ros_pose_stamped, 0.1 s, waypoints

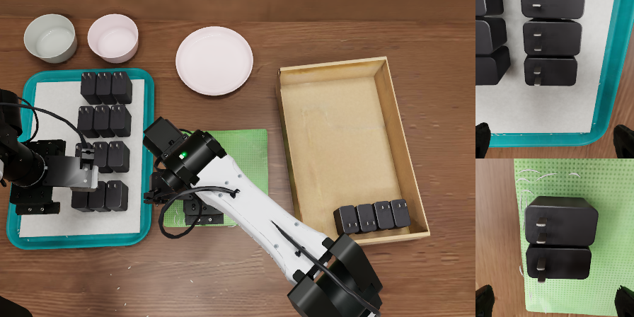R 299 60 108, -1 0 -100, 100 5 -1, 82. L 307 337 147, -2 1 -100, -100 -5 2, 83. Camera 149 2 877, 28 0 -96, 1 -100 1
right_pose: {position: {x: 0.2991, y: 0.0599, z: 0.1082}, orientation: {x: -0.689, y: -0.724, z: 0.004, w: 0.004}}
right_gripper: {position: 0.0824}
left_pose: {position: {x: 0.3074, y: 0.3368, z: 0.1471}, orientation: {x: 0.723, y: -0.691, z: -0.010, w: 0.006}}
left_gripper: {position: 0.0834}

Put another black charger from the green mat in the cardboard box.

right_pose: {position: {x: 0.3017, y: 0.0581, z: 0.1071}, orientation: {x: -0.692, y: -0.722, z: 0.005, w: -0.002}}
right_gripper: {position: 0.0833}
left_pose: {position: {x: 0.3074, y: 0.3368, z: 0.1470}, orientation: {x: 0.724, y: -0.690, z: -0.007, w: 0.005}}
left_gripper: {position: 0.0828}
